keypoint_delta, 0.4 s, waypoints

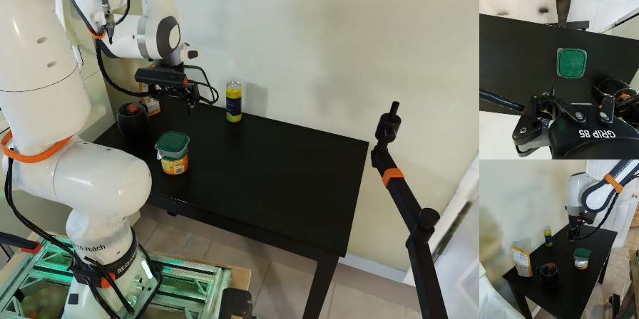R -183 612 903, 2 100 -1, -96 2 27, 88. Camera 792, 1 66 75, 100 -1 0

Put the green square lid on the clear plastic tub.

R498499496499502502490497504
